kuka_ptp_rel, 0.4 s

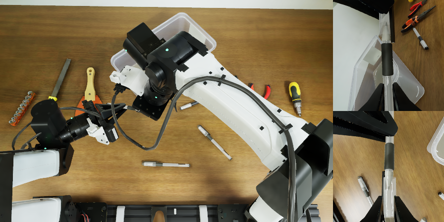R joints 42 106 97 -71 -13 -20, 258 41 186, -3 29 -96, 90 -41 -15, 13. L joints 1 86 11 56 60 67, 278 115 140, 50 -85 -15, -61 -23 -76, 9. Camera 39 -1 747, 36 -1 -93, 1 -100 1

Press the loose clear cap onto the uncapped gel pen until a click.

R: PTP_REL {A1 0.47, A2 1.08, A3 0.62, A4 0.58, A5 0.08, A6 0.46}
R: GRIP(0.0)
L: PTP_REL {A1 0.00, A2 0.00, A3 0.01, A4 0.04, A5 -0.10, A6 0.00}
L: GRIP(0.0)
